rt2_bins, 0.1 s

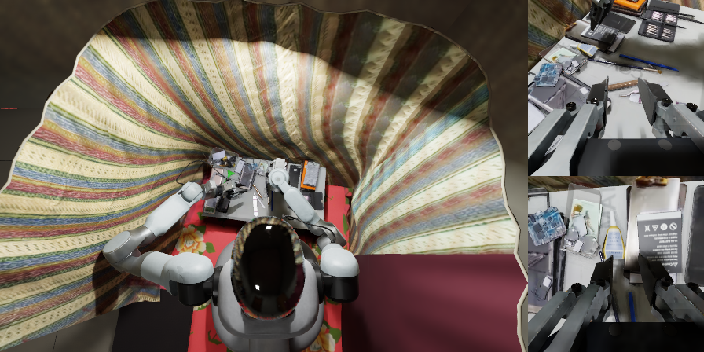R 499 -48 74, 38 4 -92, -16 -98 -11, 26. L 407 108 123, 22 -78 -58, -96 -27 1, 31. Camera 65 4 1335, 32 0 -95, -2 -100 -1

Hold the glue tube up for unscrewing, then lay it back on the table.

0 128 132 125 127 132 128 183 128 129 128 128 128 128 173
